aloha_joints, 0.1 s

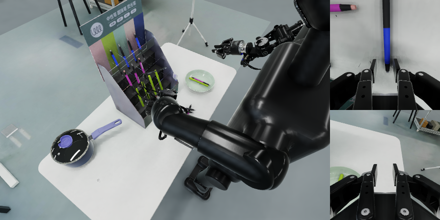R joints -19 -80 60 118 69 10 33, 358 -426 207, 87 -9 -49, 5 -96 27, 30. L joints -80 -2 31 -58 -6 -13 39, 357 63 19, 3 -12 -99, -26 96 -12, 32. Camera 103 451 860, 32 -45 -84, -82 -58 0
[-1.404, -0.027, 0.537, -1.016, -0.099, -0.232, 0.682, 0.36, -0.337, -1.390, 1.054, 2.068, 1.203, 0.179, 0.569, 0.34]

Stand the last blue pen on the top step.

[-1.394, -0.034, 0.542, -1.006, -0.095, -0.231, 0.675, 0.34, -0.337, -1.390, 1.054, 2.068, 1.203, 0.179, 0.569, 0.34]
